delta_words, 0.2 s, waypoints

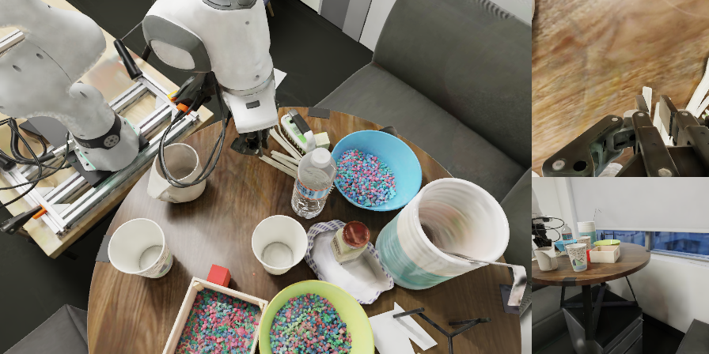R -5 607 375, 11 99 -3, 53 -4 85, 18. Camera 651, 1 89 45, 100 -1 0

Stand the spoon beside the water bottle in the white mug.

R down 16 tipaway 0 open 1
